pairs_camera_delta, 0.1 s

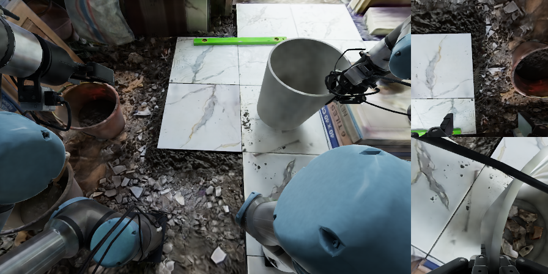R 421 -126 599, -13 39 91, -47 -84 29, 7. L -282 -144 451, 5 -7 100, -100 -4 5, 87. Camera 770, -2 -43 -90

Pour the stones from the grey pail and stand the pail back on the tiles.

R: position x=-2 y=+24 z=-23 rotation rx=-1.2 ry=-3.5 rz=-8.6 grip=-7
